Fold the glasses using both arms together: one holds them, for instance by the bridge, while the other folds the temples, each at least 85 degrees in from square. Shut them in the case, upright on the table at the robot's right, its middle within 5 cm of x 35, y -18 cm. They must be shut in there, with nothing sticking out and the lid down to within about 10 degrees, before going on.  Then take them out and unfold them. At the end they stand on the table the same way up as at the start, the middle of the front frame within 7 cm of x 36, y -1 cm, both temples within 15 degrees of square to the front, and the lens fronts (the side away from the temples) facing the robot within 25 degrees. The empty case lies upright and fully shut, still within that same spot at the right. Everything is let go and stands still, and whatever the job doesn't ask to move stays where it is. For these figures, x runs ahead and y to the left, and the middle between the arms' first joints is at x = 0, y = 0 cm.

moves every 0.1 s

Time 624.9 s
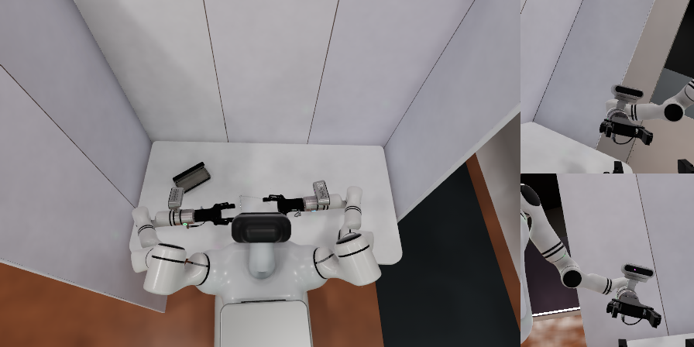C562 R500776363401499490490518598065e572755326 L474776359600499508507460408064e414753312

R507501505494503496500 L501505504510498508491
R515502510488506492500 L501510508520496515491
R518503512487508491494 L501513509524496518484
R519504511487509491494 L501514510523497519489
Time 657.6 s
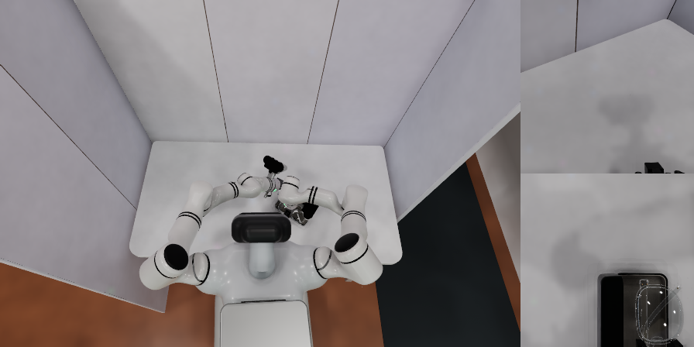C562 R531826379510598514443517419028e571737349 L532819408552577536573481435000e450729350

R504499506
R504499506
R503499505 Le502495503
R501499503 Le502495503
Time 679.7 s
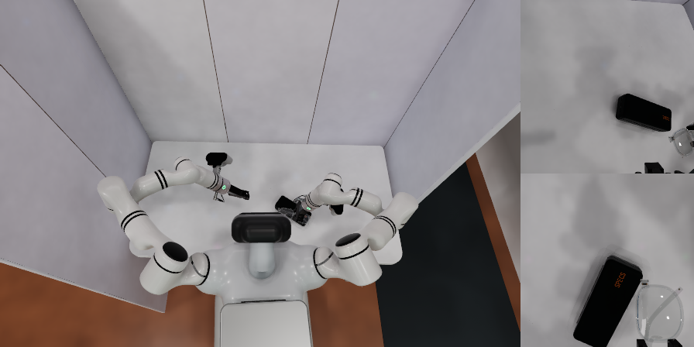C562 R531803367472596509487506401027e601726337 L484783376554584507580451466000e396704340

R484495510508480516490 L454473486502512497500
R482495511511480516490 L452477486508519497500
R481496510513480515490 L471488492504510498500
R481496511514482515490 L491497497
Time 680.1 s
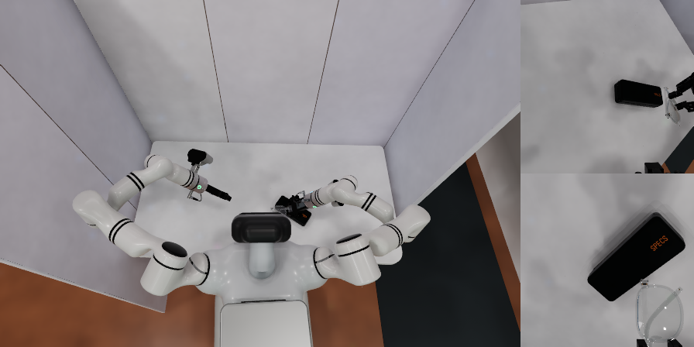C562 R523801371448585512517524404026e606728327 L470776372557582502572451450000e388701330

R480496511516483514490
R480496511519484512490
R479497510522486510490
R480497510523488508490
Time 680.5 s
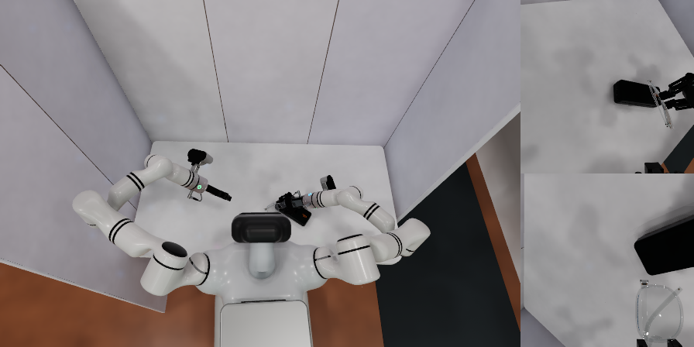C562 R514799376432570521534556424026e606734318 L470775372557582502571451450000e388701330

R480498510525489507490
R480498510526489506490
R481499508525491503490
R482499509526493501490
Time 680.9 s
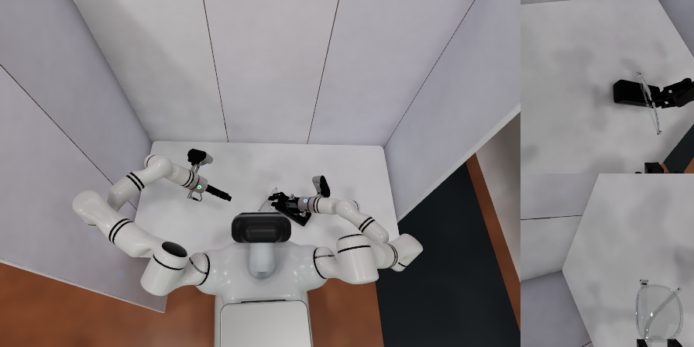C562 R506798380423555533541582459026e601743309 L470775372557582502571451450000e388701330

R483500508528494499490
R484500508527495498490
R483500508527496497490
R483500509527497497490
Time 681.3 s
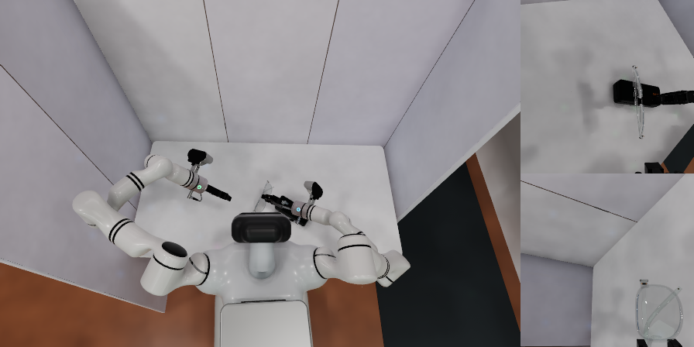C562 R500798384422541547548588503026e593750300 L470775372557582502571451450000e388701330

R489500504514499499490
R497499502
hold
hold
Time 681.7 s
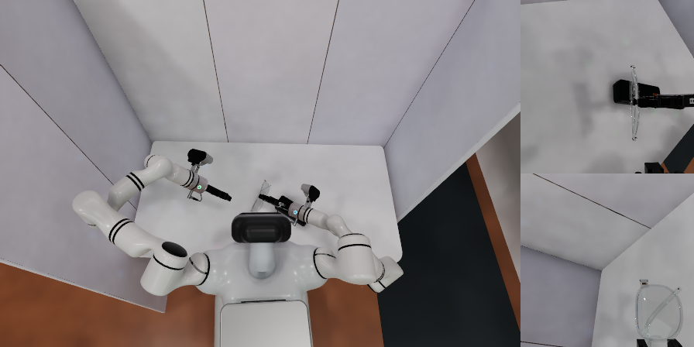C562 R498798384422538549548588509026e588753297 L470775372557582502571451450000e388701331

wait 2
L510511503501500501500
L520521507501499502500
L522522506
L522522508501500502500
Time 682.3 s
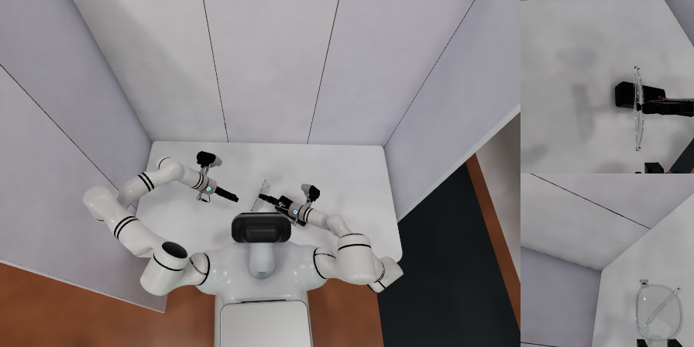C562 R498798384422538550547588509026e588753297 L477783374556583503573453450000e392705335

L522525509
L522521507502500502500
L519519506
L517516506
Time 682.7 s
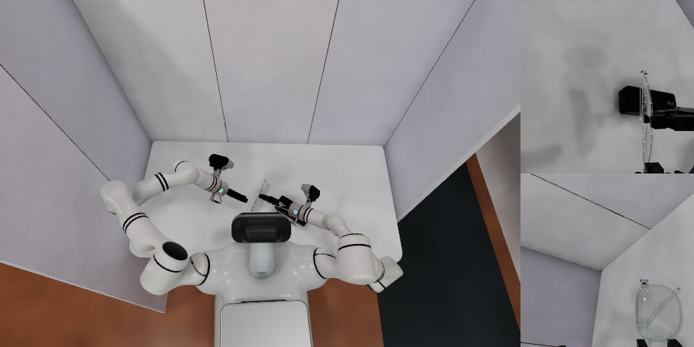C562 R498798384422538550547588509026e588753297 L485792377554584504574455450000e399710341

L514515505501500502500
L512512504
L510509504
L506507503
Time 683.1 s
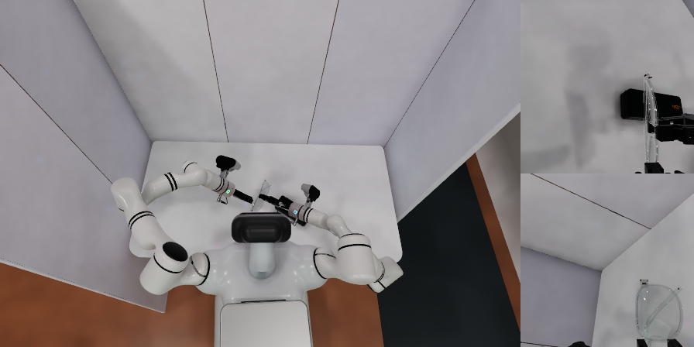C562 R498798384422538550547588509026e588753297 L489796378552585505575457450000e403713344

L504506502
L504506502
L504506502
L504505501
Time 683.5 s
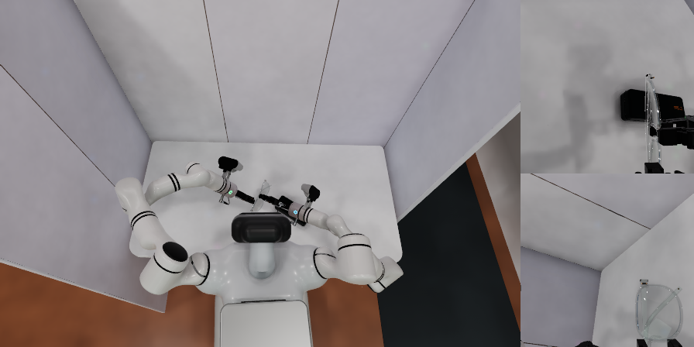C562 R498798384422538550548587508026e588753297 L491798379552585505575457450000e405714345

L504505501
L504505501
R498498500 L502503501
R497497499 L501502501
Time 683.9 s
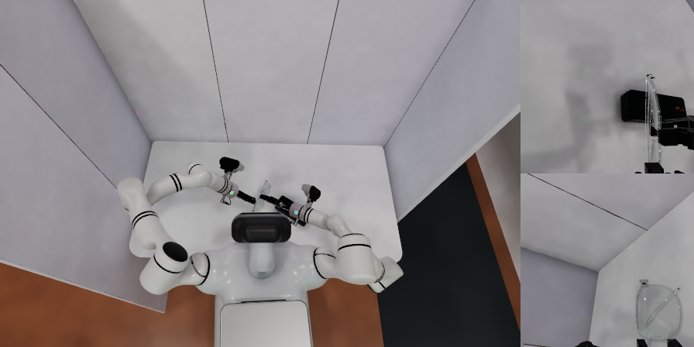C562 R499799385423539550549587508026e588753297 L492800379552585505575457450000e406715345

R496496499
R497496499
R496496499
R496496499
R497496499
R497497499
R497497499 L499501501
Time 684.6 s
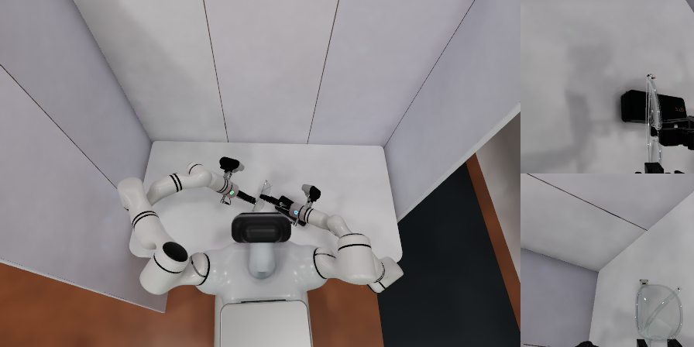C562 R499799385423539550549587508026e588753297 L492800379552585505575457450000e406715345

R497497499 L498500501
R497497499 L495502503
R497497499 L493504504
L491506504
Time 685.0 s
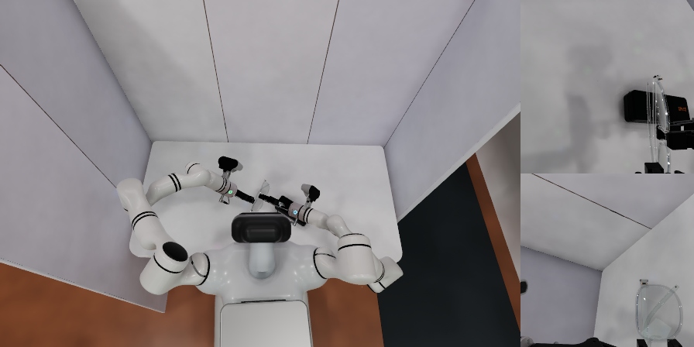C562 R498798384422537550547588509026e588753297 L490800380552585505575457449000e405715345

R502502501 L491507503
R502502501 L490508502
R502502501 L490508500
R502502501 L489509498
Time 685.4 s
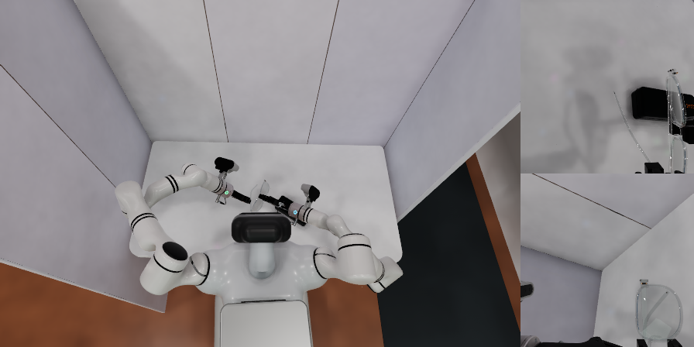C562 R498798384422537549547588509026e588753297 L487803381552585505575457449000e403717343

L489509497
L488508495
L488508494
L490507494
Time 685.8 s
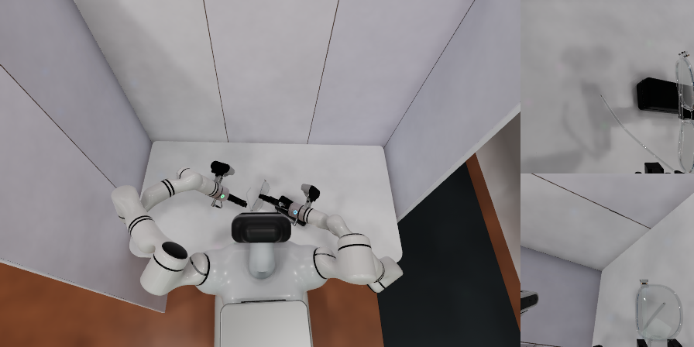C562 R498798384422538549547588509026e588753297 L483806378553585505575456450000e401718340

L493505495
L491497496
L487490497
L505479514
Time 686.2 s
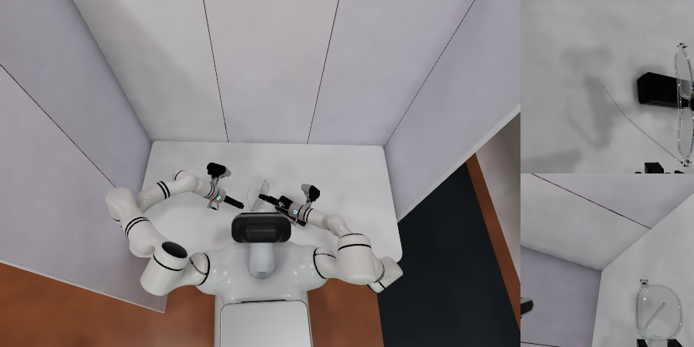C562 R498798384422538550547588509026e588753297 L480804377552585504575457450000e399717339

L525471530
L533473530
L526484520
L521489516
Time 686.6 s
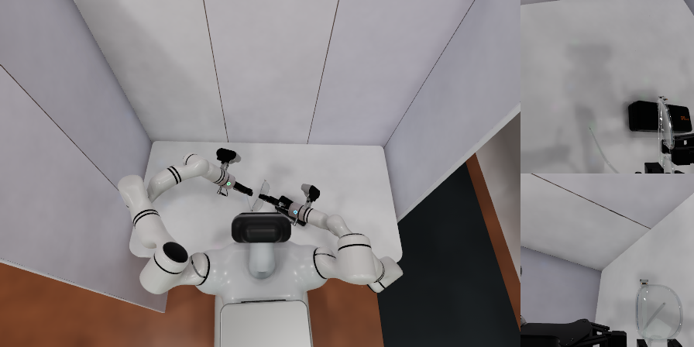C562 R498798384422538550547588509026e588753297 L490796387552585505575457450000e408713347

L523487518
L518495510
L513502504
L507506501
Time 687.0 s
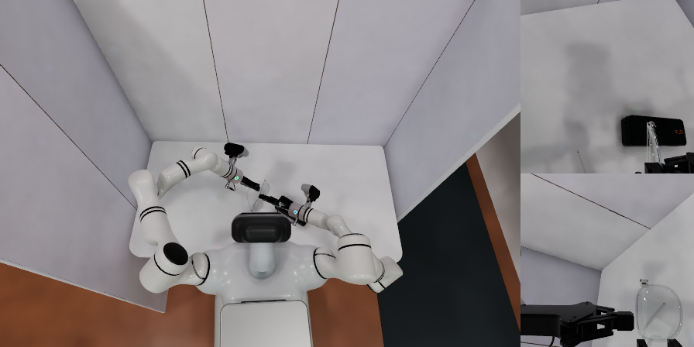C562 R498798384422538550547588509026e588753297 L497794391553585505575457450000e414713351

L505506501
L501505501
L499502502
L497502505
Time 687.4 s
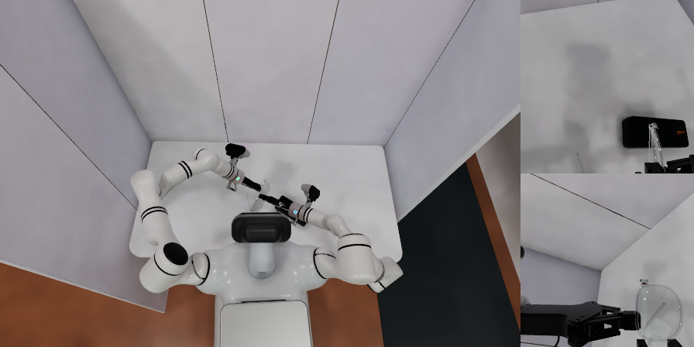C562 R498798384422538550547588508026e588753297 L497796391552585505575457450000e415714351

L495504506
L494504507
L494504507
L494504509
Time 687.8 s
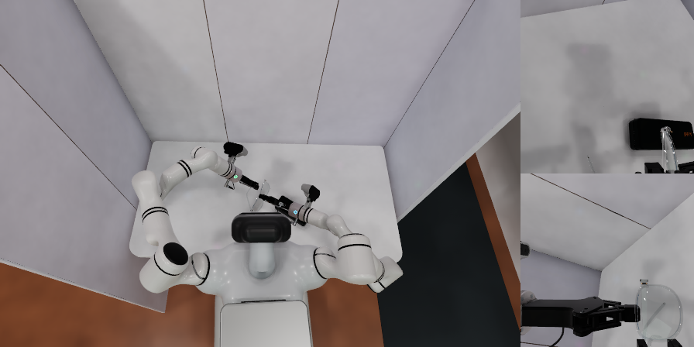C562 R498798384422538550547588508026e588753297 L495797394552585505575457449000e416715351

L495504510
L496503512
L498501513
L500500514
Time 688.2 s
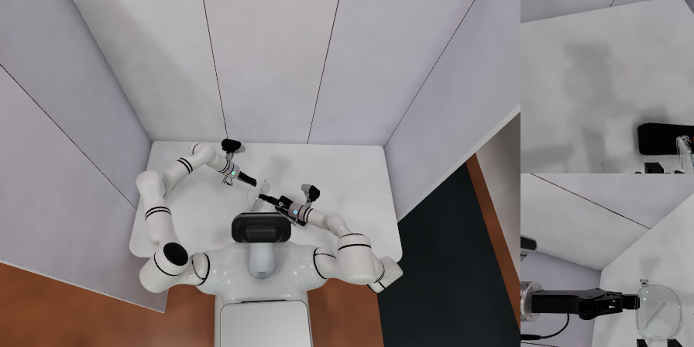C562 R498798384422538550547588508026e588753297 L493799399552585505575457450000e419716352

L502499515
L504498513
L505497512
L498492504
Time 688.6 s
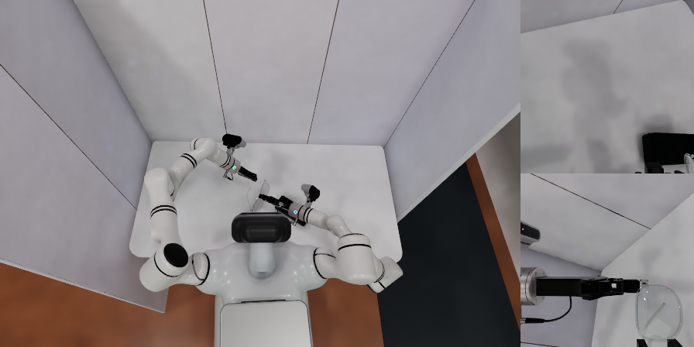C562 R498798384422538550547588508026e588753297 L493798404552585505575457450000e423716354

L492486498
L488489484502501498514
L489495473504503494509
L489500475503504495507e467514480
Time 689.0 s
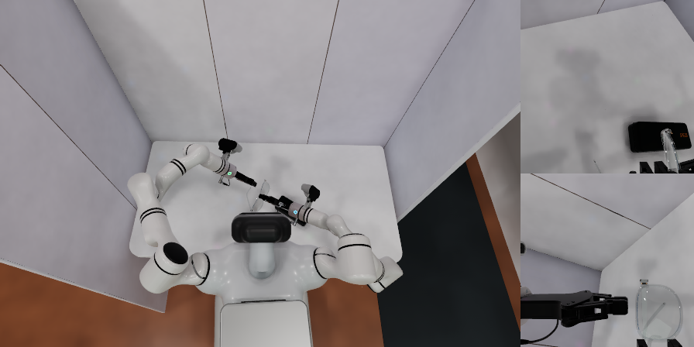C562 R498798384422538550547588508026e588753297 L491794395557582505570454445010e412716349

L489499478503503495507e472514478
L493497475504503494507
L491500476503502495505
L493500489502501497500
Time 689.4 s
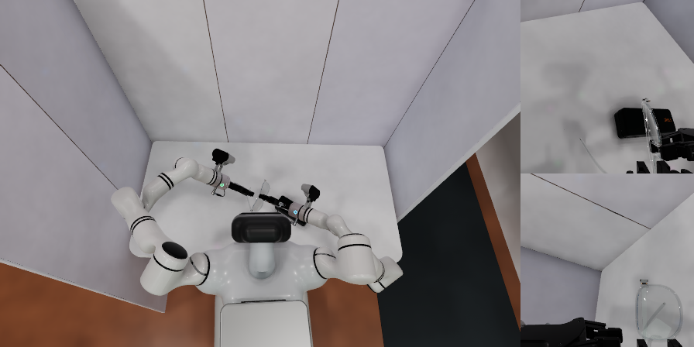C562 R498798384422538550547588508026e588753297 L489793386563577506564452440016e402721340

L495499492502501498508
L497497490502501497508
L496499489501501498506
L496500492501500498500
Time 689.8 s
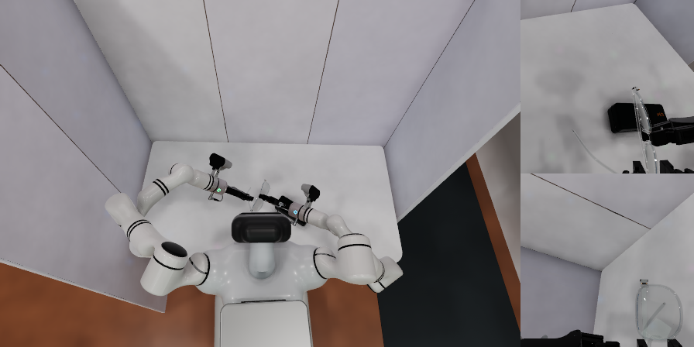C562 R498798384422538550547588508026e588753297 L488793381566575506561451438024e398722336

L497499494502501498500
L496500495
L497499495501500499500
L497499495
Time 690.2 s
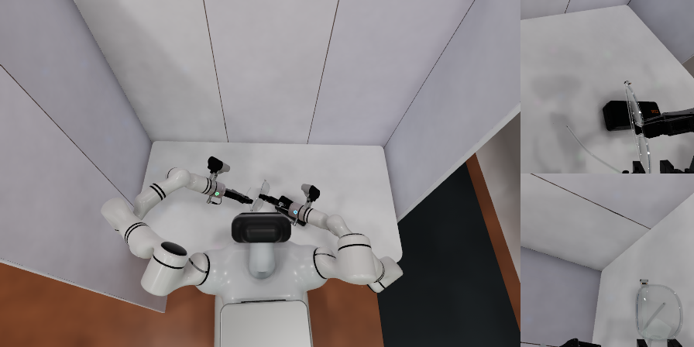C562 R498798384422538550547588508026e588753297 L487792378568573506559451436024e396723333

L497500495501500499500
L498500498
L498500500
hold
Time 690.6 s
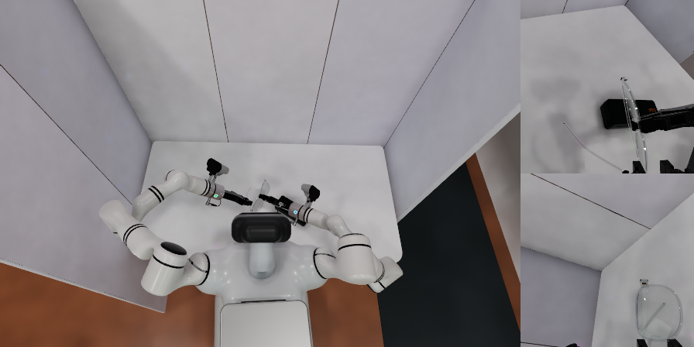C562 R498798384422538550547588508026e588753297 L487792377569572506558450436024e395723331

L499500501
hold
L498501502
L499501501
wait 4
L500503502497499501494
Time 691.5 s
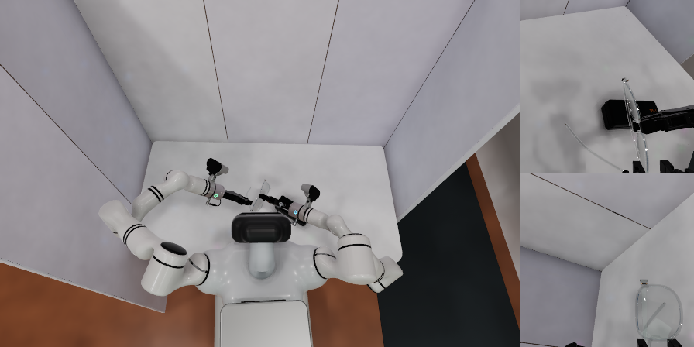C562 R498798384422538550547588509026e588753297 L486793377568573506559450436023e395723332

L501506504495498502494
L503507504494499502490
L504507503493499502493
L504507504493498503492
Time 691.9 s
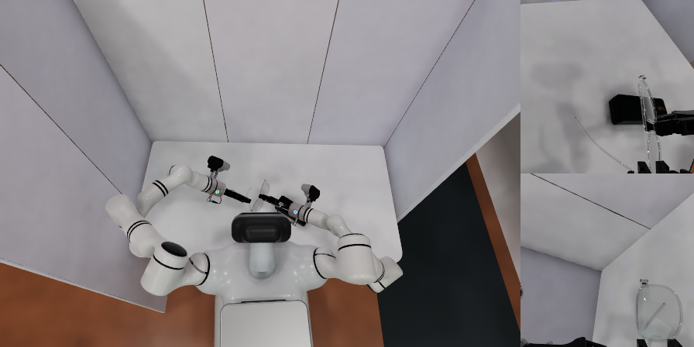C562 R498798384422538550547588509026e588753297 L486796380565576502563447443012e399723336

L504507504494498503495
L504507504494499503489
L504507503493498503492
L510511501496499501500
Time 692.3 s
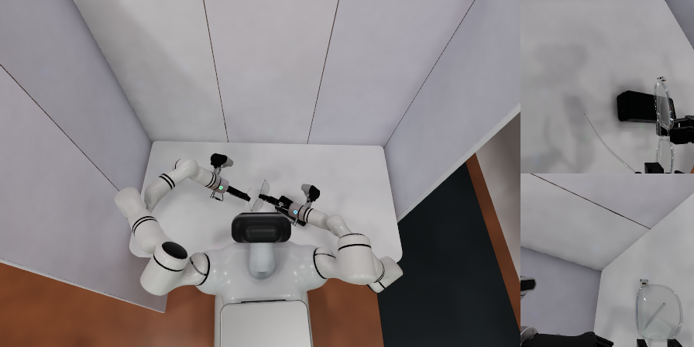C562 R498798384422538550547588509026e588753297 L487799382562578498567445450000e404723341

L515518499
L506515496
L496509495
L488509495
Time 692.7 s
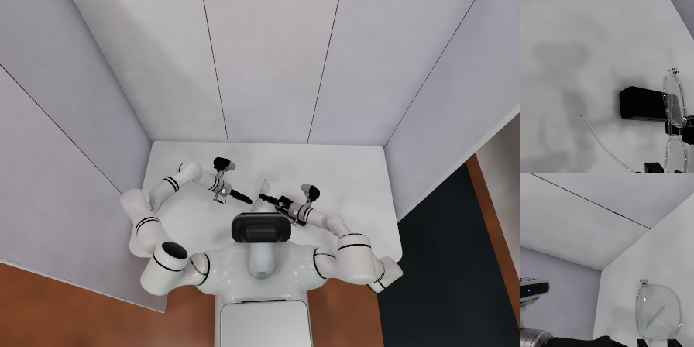C562 R498798384422538550547588509026e588753297 L488805380562578497567445450000e406726341

L486510495
L487509494
L488508494
L493505495
